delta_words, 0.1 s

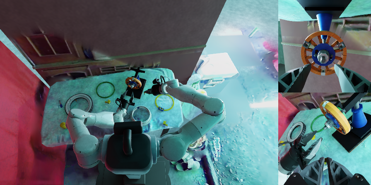R 54 1091 632, -71 66 25, 67 51 54, 7. L -72 1154 671, 29 -1 96, -96 0 29, 44. Camera 1320, 0 86 50, 100 0 0

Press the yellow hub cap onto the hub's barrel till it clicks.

R right 0 tipaway 0 close 7 L left 1 down 1 near 5 tipaway 0 open 1
